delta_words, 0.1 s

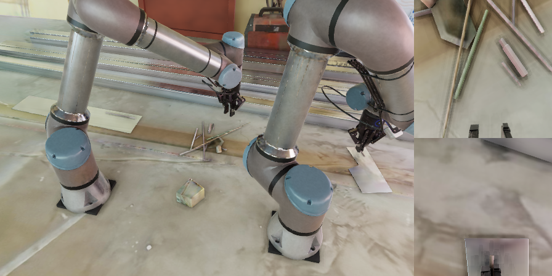R 558 764 828, -1 100 0, 100 1 2, 5. L 88 736 1021, 0 100 0, -74 0 67, 24. Camera 795, 0 65 76, 100 0 0

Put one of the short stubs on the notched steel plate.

R tipaway 0 close 5 L right 45 down 8 near 34 cw 11 close 1
